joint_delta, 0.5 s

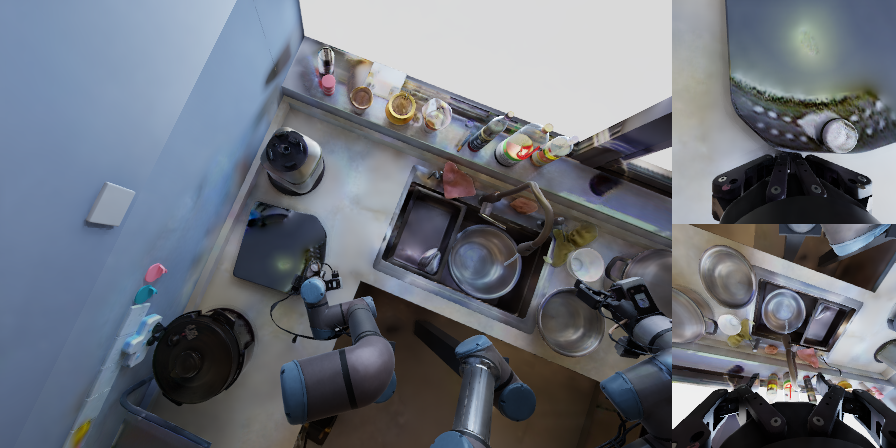R joints 44 -126 112 -96 -69 -41, 381 -278 514, 48 2 -88, 0 100 2, 87. L joints 112 -69 149 -171 -90 126, 248 454 17, 0 -1 -100, 97 -24 1, 0. Camera 349 385 1358, 12 2 -99, 13 -99 -1

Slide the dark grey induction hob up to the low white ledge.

R500500500500500500501 L516497493511500521501
